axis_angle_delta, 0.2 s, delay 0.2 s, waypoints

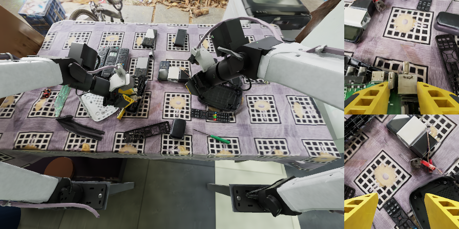R 374 -97 124, 35 37 -86, 65 -76 -7, 61. L 336 155 85, 12 -69 -71, -99 -17 0, 33. Camera 54 -5 542, 42 0 -91, 2 -100 0

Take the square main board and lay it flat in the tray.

right position: -0.4 -6.9 -1.9; rotation: -0.11 0.18 -0.98 22.3; gripper: 6.0
left position: -0.1 3.7 0.0; rotation: 0.01 0.07 1.00 10.5; gripper: 0.0
